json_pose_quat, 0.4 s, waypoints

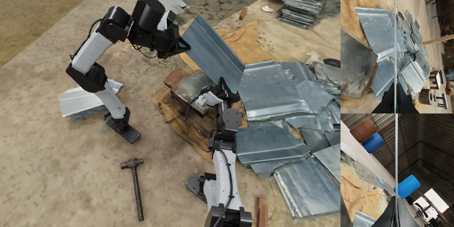R 265 -85 385, 76 58 29, 13 -58 81, 2. L 223 51 493, 76 -46 -46, 13 -59 80, 2. Camera -238 -241 886, 45 35 -82, 62 -79 0
{"right": {"position": [0.265, -0.085, 0.385], "rotation": [0.139, 0.402, 0.438, 0.792], "gripper": 0.002}, "left": {"position": [0.223, 0.051, 0.493], "rotation": [0.383, 0.819, 0.242, 0.353], "gripper": 0.002}}

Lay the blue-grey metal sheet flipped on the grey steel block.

{"right": {"position": [0.258, -0.089, 0.403], "rotation": [0.151, 0.377, 0.422, 0.810], "gripper": 0.000}, "left": {"position": [0.222, 0.049, 0.487], "rotation": [0.375, 0.826, 0.238, 0.347], "gripper": 0.042}}
